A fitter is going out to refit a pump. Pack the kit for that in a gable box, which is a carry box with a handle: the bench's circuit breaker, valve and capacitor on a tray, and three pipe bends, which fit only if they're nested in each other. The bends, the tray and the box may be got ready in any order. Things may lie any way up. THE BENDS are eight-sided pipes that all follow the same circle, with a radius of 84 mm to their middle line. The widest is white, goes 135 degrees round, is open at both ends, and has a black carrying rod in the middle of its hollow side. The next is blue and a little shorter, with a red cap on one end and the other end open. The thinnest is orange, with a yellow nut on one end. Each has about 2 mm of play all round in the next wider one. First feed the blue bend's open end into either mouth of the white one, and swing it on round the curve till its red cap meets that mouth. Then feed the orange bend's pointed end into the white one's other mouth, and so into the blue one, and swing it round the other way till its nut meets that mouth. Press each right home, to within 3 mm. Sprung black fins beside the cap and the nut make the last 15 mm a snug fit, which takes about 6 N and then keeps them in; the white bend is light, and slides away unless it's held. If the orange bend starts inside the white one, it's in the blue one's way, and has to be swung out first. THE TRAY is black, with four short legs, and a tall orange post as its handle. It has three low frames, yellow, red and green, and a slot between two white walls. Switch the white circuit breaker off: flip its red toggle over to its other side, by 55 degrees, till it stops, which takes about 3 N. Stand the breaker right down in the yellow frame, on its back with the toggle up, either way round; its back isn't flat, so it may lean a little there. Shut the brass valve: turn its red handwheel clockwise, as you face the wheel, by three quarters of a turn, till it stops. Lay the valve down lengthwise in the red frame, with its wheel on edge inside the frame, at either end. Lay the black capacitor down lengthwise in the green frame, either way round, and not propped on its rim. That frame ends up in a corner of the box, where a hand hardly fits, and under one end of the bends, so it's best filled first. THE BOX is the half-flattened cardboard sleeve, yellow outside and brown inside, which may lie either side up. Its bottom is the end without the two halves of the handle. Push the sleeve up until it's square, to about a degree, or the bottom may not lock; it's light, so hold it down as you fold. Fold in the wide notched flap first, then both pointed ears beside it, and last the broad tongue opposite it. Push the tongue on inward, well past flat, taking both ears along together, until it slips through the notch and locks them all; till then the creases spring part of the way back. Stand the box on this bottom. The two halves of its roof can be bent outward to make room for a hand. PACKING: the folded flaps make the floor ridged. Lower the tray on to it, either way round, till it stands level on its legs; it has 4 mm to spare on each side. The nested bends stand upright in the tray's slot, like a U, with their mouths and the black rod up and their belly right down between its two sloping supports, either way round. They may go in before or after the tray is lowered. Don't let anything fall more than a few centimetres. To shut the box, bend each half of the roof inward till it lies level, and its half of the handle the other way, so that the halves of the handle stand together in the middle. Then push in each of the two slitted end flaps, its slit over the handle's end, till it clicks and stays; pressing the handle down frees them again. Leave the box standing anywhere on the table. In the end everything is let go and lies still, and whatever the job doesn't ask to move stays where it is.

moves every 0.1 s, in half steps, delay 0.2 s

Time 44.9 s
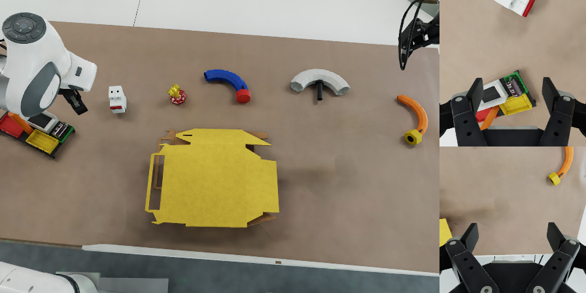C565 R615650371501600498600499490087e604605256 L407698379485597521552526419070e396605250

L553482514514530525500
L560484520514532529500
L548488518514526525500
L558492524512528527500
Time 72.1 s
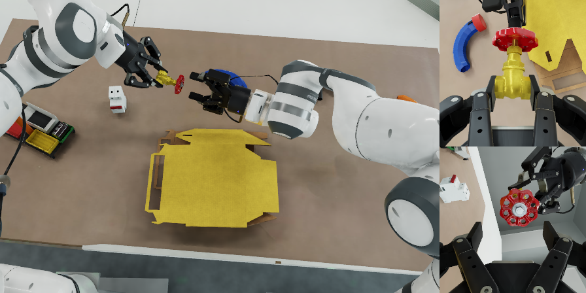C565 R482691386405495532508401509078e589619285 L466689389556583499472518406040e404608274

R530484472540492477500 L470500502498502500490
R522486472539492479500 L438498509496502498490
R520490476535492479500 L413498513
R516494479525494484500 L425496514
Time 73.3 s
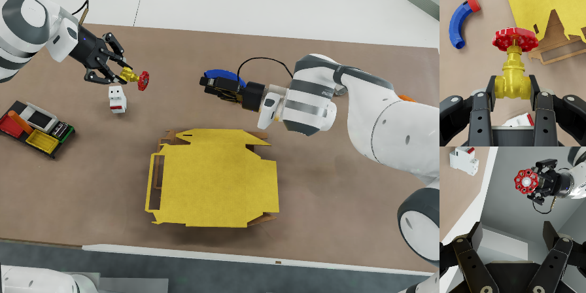C565 R490689385405502530487407466078e591615280 L443687390559581495471516406040e400608275

R515494481523492482500 L423514536492506503490
R515494481527492480500 L417514536492506505490
R517494483529492480500 L405514537492506505490
R513492483523494482500 L420514534492504505490
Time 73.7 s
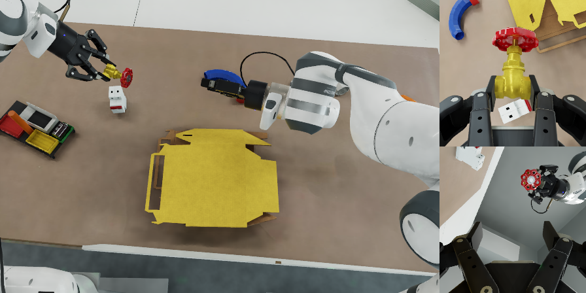C565 R491689385404505529481414453078e592615279 L431686392560580494470515406040e398608278

R513492483525492482500 L418514534492504503490
R513492483527492482500 L414514535492506503490
R515492485529492480500 L402514536490506505490
R513494485523494482500 L418514532492506505490
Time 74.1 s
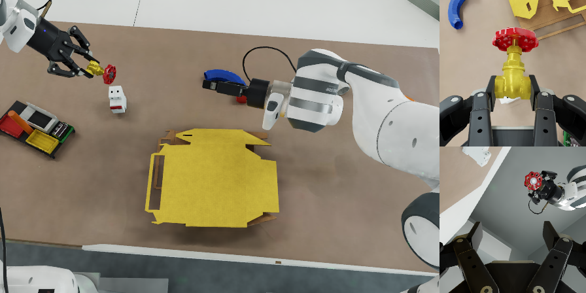C565 R493688385404508528476422442078e592614278 L419686394561579492469514406039e396610283

R511492485525492482500 L414516533492506505490
R511492485527492482500 L410516533490506505490
R513492487529490480500 L400516532490506505490
R511492487523492482500 L416516530490506505490
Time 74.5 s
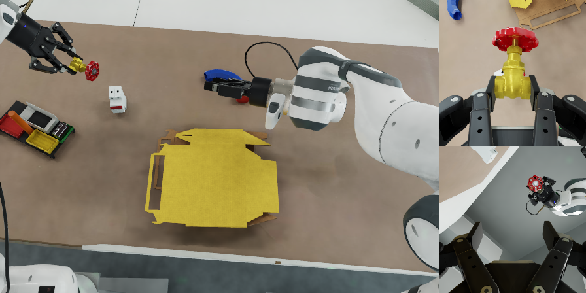C565 R494688385405511528473431433078e592613277 L408685396561578490468513406040e393612288

R511490489525492482460 L412518529490506503490
R511490489527492482460 L408520527490506503490
R511490491531490480460 L396520526490506503490
R509490491523492482460 L412522525492506505490
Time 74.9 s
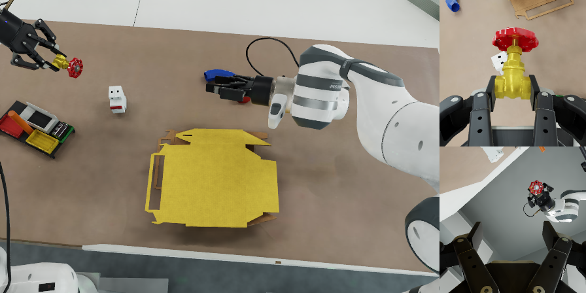C565 R496688385405513527470442424070e592613276 L397685398562578488467511406039e390615294

R510488493523492482460 L407524519490506505490
R510488493527490482462 L405526513490506505490
R512488493531490482473 L394528510490506503490
R510488495525492484488 L411528511490506503490
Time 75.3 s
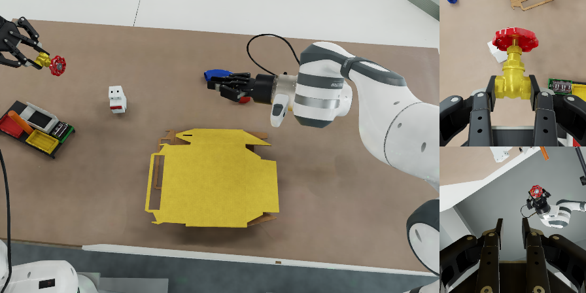C565 R497688386405516527469454417020e592612275 L385685400562577486467510406040e386620300

R512490495525490484500 L408532505490506503490
R510490495527490482500 L406534499490506503490
R512488495529488480500 L395536494490506503490
R510488495523490482500 L411534495490506505490
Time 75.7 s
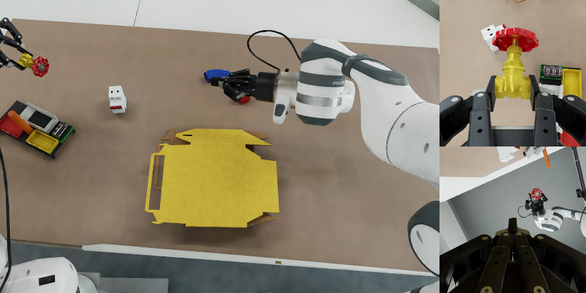C565 R498687386405519526469467411000e593612274 L373686399563576484465509407040e381624304

R510488495523490482500 L409536489490506503490
R510488495527490482500 L409540485490506503490
R512490495531490482500 L400544478490506503490
R510490493523490484500 L414540482490506503490
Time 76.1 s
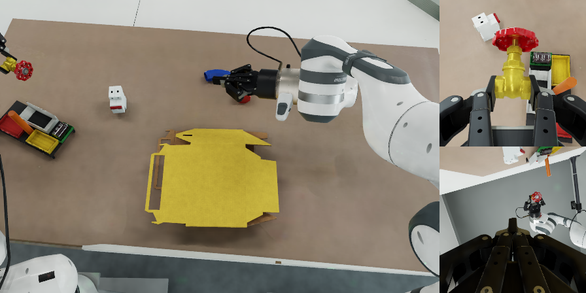C565 R499686387406522525471480407000e593612274 L362688397563575482464507407040e375629308

R512490493523490484500 L414546476490506503490
R512490495527488482500 L416554472490506503490
R512488495531488482500 L409560467488506503490
R510490495523490484500 L426554472490506501490
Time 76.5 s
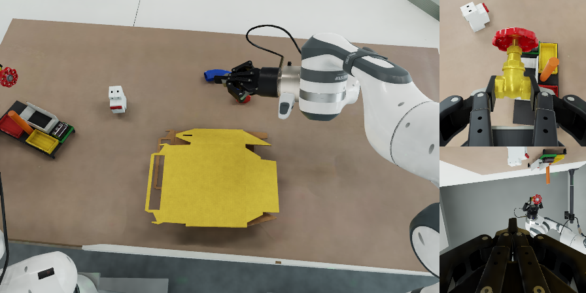C565 R500686387406524524474493404000e593612273 L351691394563575480463506407040e370633310

R512490495525490482500 L437566467490506501490
R512490495529488480500 L449580462490506501490
R514488495531486480500 L457586457488506501490
R516486497535484479500 L473598456490504501490
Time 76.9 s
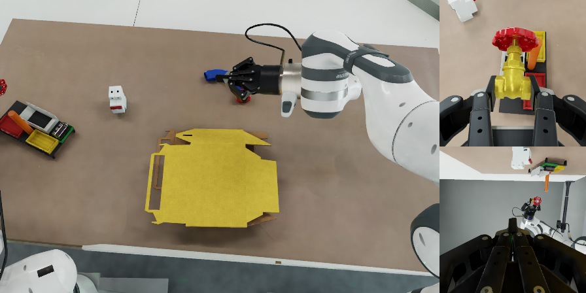C565 R502686388407527523478507403000e593611273 L343697389563574477462505408040e366636311

R518486499540482477500 L485606455490504501490e487498491
R514488497531486482500 L491584465492502501490e487496489
R514488497533486479500 L500574470494502500490
R516488497536482477500 L500566474
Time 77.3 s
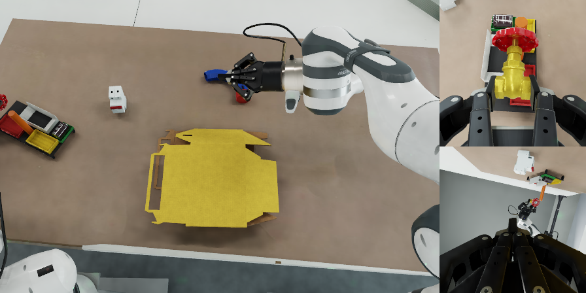C565 R503685388407531522485525404000e593611272 L339709384563573474460501408040e365638311

R518488497542480475500 L496566476
R520486498546478474500 L498568476
R520486498546476474500 L496560480
R520486498546476472500 L497552482e479506492
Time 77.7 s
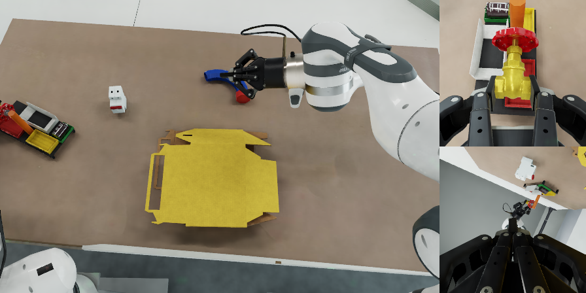C565 R505684389409535521496543410000e593611272 L340718383563573473460501408040e365638311

R520486500546476472500 L495538484e477506490
R520486500546474474500 L495524488
R520488498544474475500 L493514488
R522488498544474475500 L491512489
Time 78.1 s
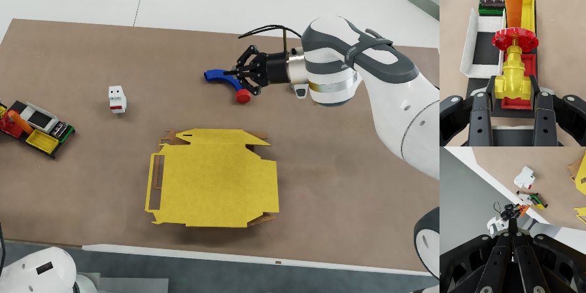C565 R507683390411540519512563423000e594611271 L340724382563573473459501409040e364638310

R522488498544472475500 L493512488494500502490
R522486498544472475500 L493512488494500502490
R522486498542470475500 L493512488494500502490e477504488
R522486498542470477500 L491512489494500502490e475504486
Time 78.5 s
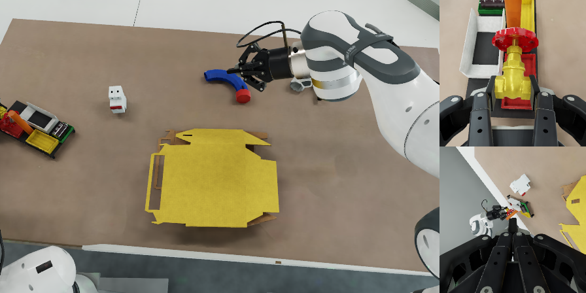C565 R509682391413546518528576442000e594611271 L340724382563573473459502409040e363638310

R522486498542468477500 L491510491494498502490
R522488496542468477500 L489510491494496502490
R524488496540466477500 L491510491494496502490
R524488494540466477500 L491510493494496504490
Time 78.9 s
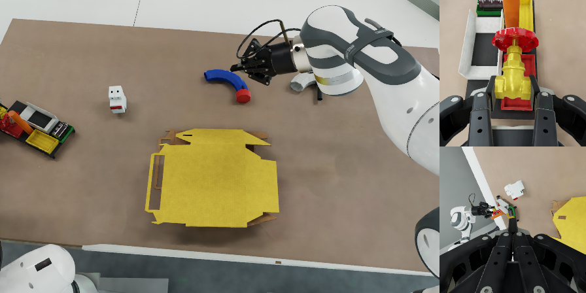C565 R511680392415551517543583465000e594611271 L340724381563572472458502409040e361638309

R519490492527476482500 L493512492492496505490
R513492491515484489500 L493510492492496505490
R511494489505490492500 L493510492492498505490
R511496489502492494500 L493510490494498502490
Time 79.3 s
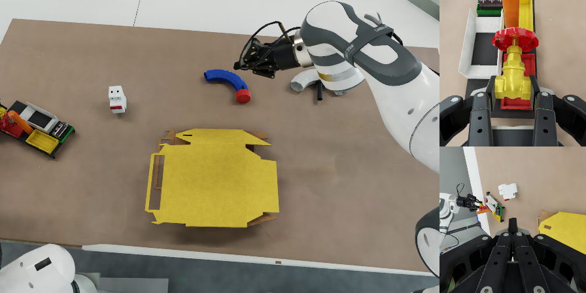C565 R513679393418555516553584487000e594611271 L340724381563572472458502409040e361638309

R511496489500494494500 L491510491494498502490e483504491
R511496489500494494500 L491510491494496502490
R509496489500496494500 L491510491494496502490
R509496489500496494500 L489512493494496504490
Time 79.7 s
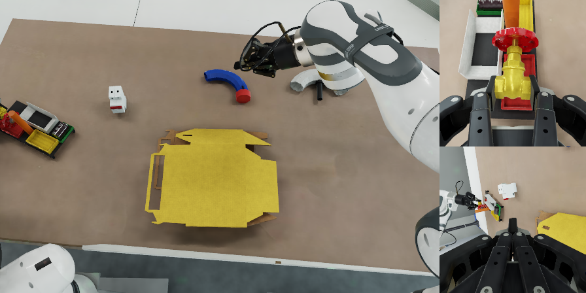C565 R513679393418555516554584489000e594611271 L341724381563572472457502410040e361638308

R509496489500496494500 L491512491492496505490
R509496489500496494500 L493512492492496505490
R509496489500496494500 L493512492492496505490
R509496489500496494500 L493512492494498504490
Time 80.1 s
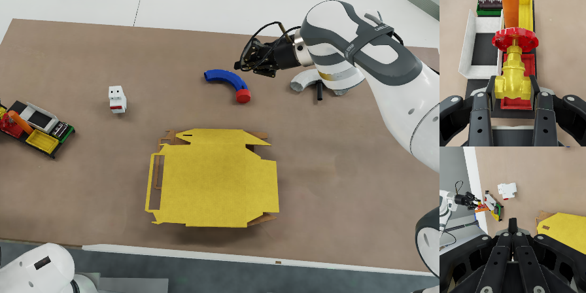C565 R513679393418555516554584489000e594611271 L340724381563572472458502409040e360638308

R507496489 L491512491494498504490
R505496492 L493510492
R504498494 L493508492
R502500496 L496508494
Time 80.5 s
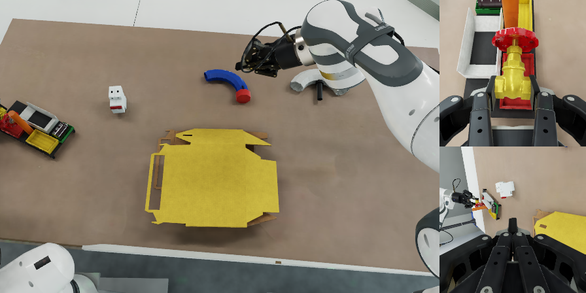C565 R514679392419556515556583491000e594610271 L340725381563573472458501409040e360638308

R502502496 L496506496
L498506498
L498504500
hold
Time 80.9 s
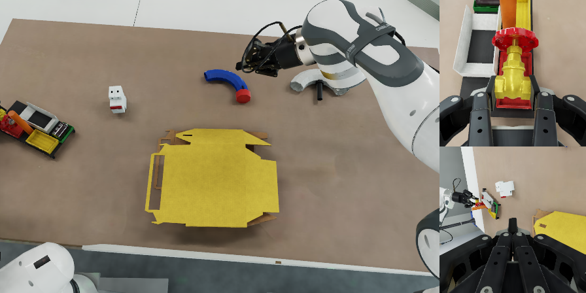C565 R514679392419557514556582491000e594610270 L340725380562573471459500409040e359638307

hold
hold
hold
hold
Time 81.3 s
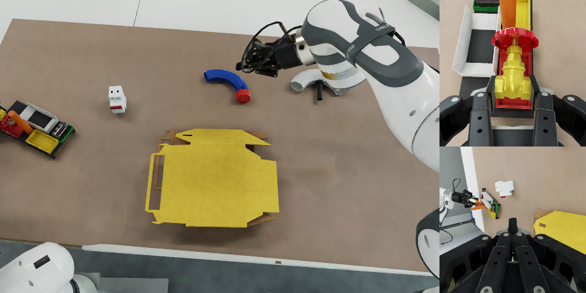C565 R514679392419557514556582491000e594610270 L340726380562573471459499409040e359638307

L498504500502500502490
L498506502504502506490
L500508500505504508490
L502504498507506510490
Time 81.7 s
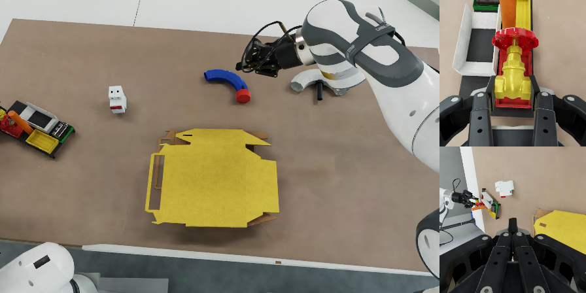C565 R514679392419557514556582490000e594610270 L339726381562573472459499409039e359638307

L504502494507506508490
L505502492504506506490
L505502492502504502490e499486484
L503504492e493492486
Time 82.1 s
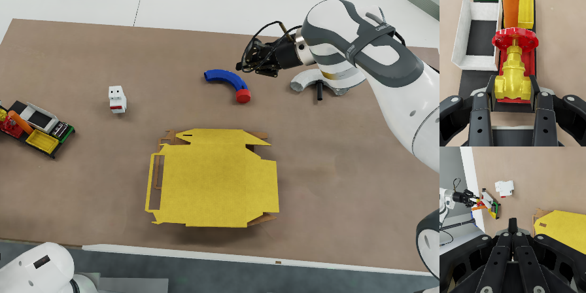C565 R514679392419557514556582490000e594610270 L339728381559576473459499409039e360637307

L504508494
L500510494
L500514496
L500516498
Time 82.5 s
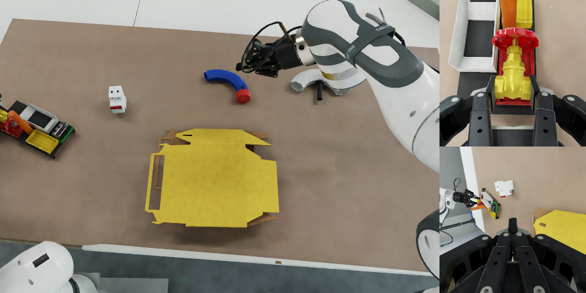C565 R515679392419557514556582490000e594610270 L339729381558577472457500410039e359636306

L502512498
L500508498e492500495
L500506500e492500495
hold
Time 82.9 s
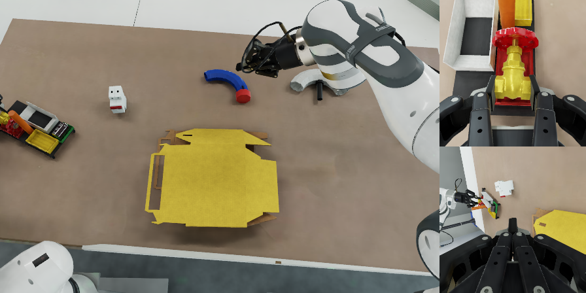C565 R515679391419557514556582490000e594610270 L339731380558577472457500410039e359636305

hold
L498504500
L498504500
L498504500
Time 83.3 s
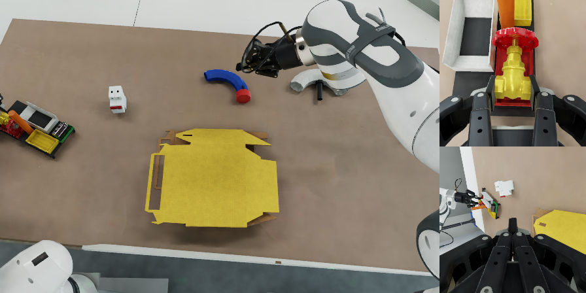C565 R515679391419557514556582490000e594610270 L339731380558577472457500410039e358636305

hold
hold
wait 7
L498498502502502500514
L498498502502502500512
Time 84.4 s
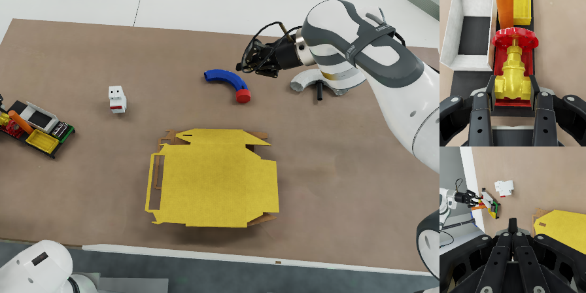C565 R515679391419557514556582490000e594610270 L339732380558577472457500410039e358636305

L498498502502502500512
L498498502500502500508
hold
hold
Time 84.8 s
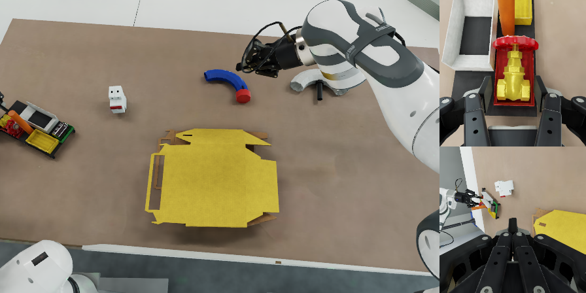C565 R515679391419557514556582490000e594610270 L339731380558577473457500410052e358636305

L500502496
L500504496
L500502496
L500502496
L500502496
L482478505
L467452515
L463426521512504503500
L468414525525508506500
